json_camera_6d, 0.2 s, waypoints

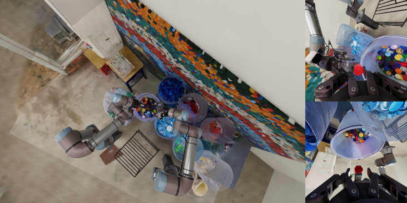R -7 58 1213, -85 -17 49, -24 97 -8, 61. L -42 50 1219, 79 25 56, -56 -6 83, 34. Camera 1569, 0 -9 -100
{"right": {"position": [-0.007, 0.058, 1.213], "rotation": [0.461, 0.189, 0.867, -0.242, 0.967, -0.082], "gripper": 0.061}, "left": {"position": [-0.042, 0.050, 1.219], "rotation": [-0.242, 0.966, -0.090, -0.560, -0.064, 0.826], "gripper": 0.034}}

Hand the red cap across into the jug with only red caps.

{"right": {"position": [-0.014, 0.057, 1.217], "rotation": [0.460, 0.192, 0.867, -0.242, 0.966, -0.085], "gripper": 0.061}, "left": {"position": [-0.042, 0.050, 1.220], "rotation": [-0.243, 0.966, -0.090, -0.560, -0.064, 0.826], "gripper": 0.000}}
